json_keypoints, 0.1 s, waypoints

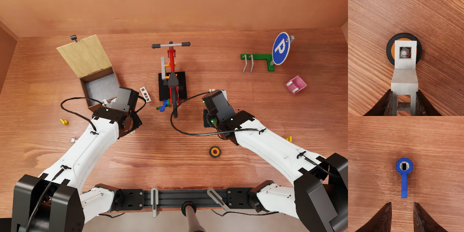R 309 -117 64, 48 1 -88, 4 -100 1, 22. L 267 212 73, 23 14 -96, 52 -85 0, 22. Camera 60 23 786, 32 2 -95, -1 -100 -2
{"right": {"points": [250.7, -118.7, 169.5, 307.6, -96.3, 64.1, 309.4, -138.6, 64.6]}, "left": {"points": [238.5, 195.3, 188.2, 277.5, 194.5, 72.8, 255.8, 230.1, 72.7]}}

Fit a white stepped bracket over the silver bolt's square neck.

{"right": {"points": [250.1, -119.6, 169.5, 307.0, -97.1, 64.1, 308.8, -139.3, 64.5]}, "left": {"points": [239.3, 196.4, 179.1, 276.0, 198.0, 63.4, 257.2, 228.7, 63.5]}}
